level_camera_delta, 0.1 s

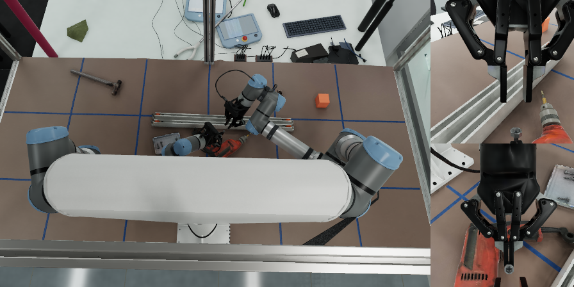R 95 1430 663, -41 86 -32, -62 0 78, 22. L 59 1478 633, 62 61 49, 62 -1 -78, 4. Camera 1598, 2 93 36, 100 -2 0

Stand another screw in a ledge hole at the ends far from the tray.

R496511495500500500501 L500500500500500500496
